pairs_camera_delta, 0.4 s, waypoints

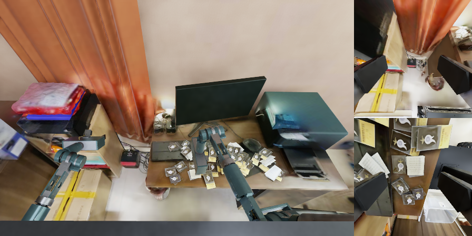R 100 247 878, 0 64 77, 11 77 -63, 80. L -428 102 886, -3 -12 99, 100 -1 3, 80. Base. Camera 942, 1 -63 -77

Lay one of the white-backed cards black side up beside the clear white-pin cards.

R: position x=-1 y=+41 z=+52 rotation rx=+0.1 ry=+0.0 rz=+0.0 | L: position x=+0 y=+44 z=+53 rotation rx=-0.2 ry=+0.0 rz=+0.0 | base forward=+0 left=+0 turn_left=+0.0
